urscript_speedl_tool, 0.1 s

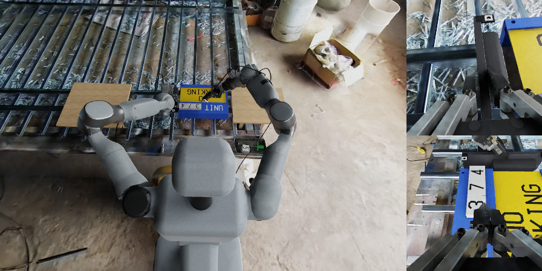R 28 997 849, -76 65 -1, -1 0 100, 2. L -169 1064 915, 0 70 71, 100 0 1, 12. Camera 1206, 2 86 51, 100 -3 0

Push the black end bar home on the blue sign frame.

speedl(in_tool([-0.004, 0.001, 0.000, 0.00, 0.00, 0.00]), a=5) # right
rq_move(255) # right
speedl(in_tool([-0.003, 0.025, 0.002, 0.00, 0.00, 0.00]), a=5) # left
rq_move(255) # left
